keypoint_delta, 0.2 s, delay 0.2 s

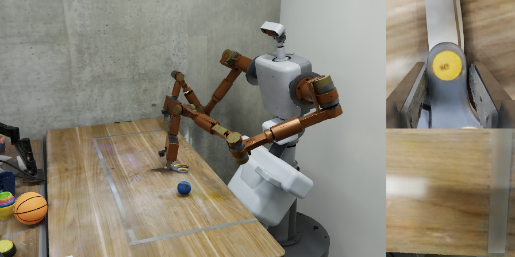R -149 776 2208, -26 96 -11, -37 0 93, 84. L -117 814 1702, -17 99 -2, -12 0 99, 24. Camera 830, 0 34 94, 100 0 0

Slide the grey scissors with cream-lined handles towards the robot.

R500500500500500500500500500 L500500500496500528503500472
